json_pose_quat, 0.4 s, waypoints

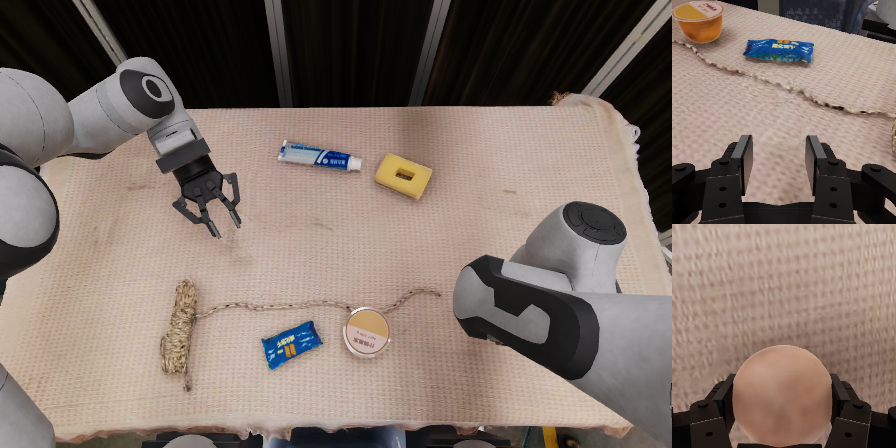R 274 -292 72, -19 2 -98, -97 13 19, 53. L 449 216 79, -74 -45 -49, -52 85 0, 33. Camera 157 -12 828, 37 1 -93, 1 -100 -1
{"right": {"position": [0.274, -0.292, 0.072], "rotation": [0.062, 0.655, -0.750, -0.071], "gripper": 0.053}, "left": {"position": [0.449, 0.216, 0.079], "rotation": [0.484, 0.233, -0.832, 0.137], "gripper": 0.033}}

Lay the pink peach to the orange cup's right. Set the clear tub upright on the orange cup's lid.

{"right": {"position": [0.276, -0.259, 0.069], "rotation": [0.063, 0.655, -0.750, -0.072], "gripper": 0.012}, "left": {"position": [0.433, 0.188, 0.085], "rotation": [0.454, 0.291, -0.827, 0.160], "gripper": 0.000}}
